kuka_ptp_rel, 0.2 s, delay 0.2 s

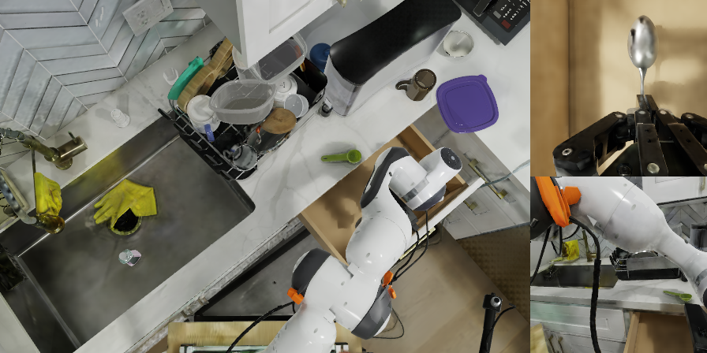R joints -33 45 -8 -85 13 107 7, 484 -368 117, -25 30 -92, 80 60 -2, 5. Camera 256 -7 1642, 21 0 -98, 0 -100 0

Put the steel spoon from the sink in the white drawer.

PTP_REL {A1 -0.44, A2 1.80, A3 -0.09, A4 1.78, A5 0.76, A6 0.78, A7 0.41}
GRIP(0.1)
